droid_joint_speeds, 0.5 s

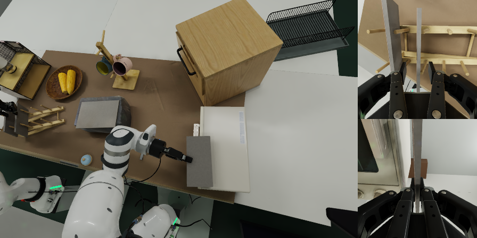R joints 57 -14 -31 -148 -64 63 52, 313 -510 238, -15 -99 -3, 3 -4 100, 9. L joints -38 -31 39 -134 33 98 -39, 376 533 189, -14 23 -96, 48 -83 -27, 42. Camera 255 -583 921, 30 20 -93, 20 -97 -15

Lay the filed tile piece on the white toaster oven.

[-0.03, 0.11, -0.07, -0.01, 0.02, 0.10, 0.07, 1.00, 0.00, -0.01, 0.03, -0.06, 0.04, 0.06, -0.01, 0.52]
